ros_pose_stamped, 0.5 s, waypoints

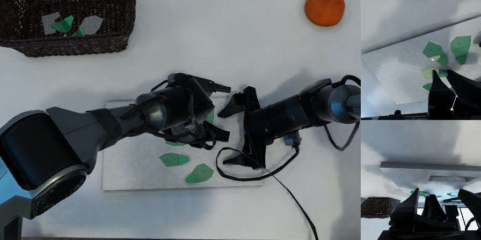R 251 -66 26, -6 65 -75, -100 -9 0, 95. L 248 20 24, 2 5 -100, -20 -98 -5, 28. Camera 4 -4 851, 32 4 -95, 3 -100 -3
right_pose: {position: {x: 0.2506, y: -0.0660, z: 0.0257}, orientation: {x: -0.691, y: 0.632, z: 0.258, w: 0.236}}
right_gripper: {position: 0.0951}
left_pose: {position: {x: 0.2477, y: 0.0196, z: 0.0242}, orientation: {x: -0.995, y: 0.098, z: -0.007, w: 0.024}}
left_gripper: {position: 0.0276}

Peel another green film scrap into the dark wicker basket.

right_pose: {position: {x: 0.2428, y: -0.0813, z: 0.0013}, orientation: {x: -0.689, y: 0.654, z: 0.241, w: 0.199}}
right_gripper: {position: 0.0946}
left_pose: {position: {x: 0.2471, y: 0.0246, z: 0.0477}, orientation: {x: -0.995, y: 0.095, z: 0.001, w: 0.037}}
left_gripper: {position: 0.0065}
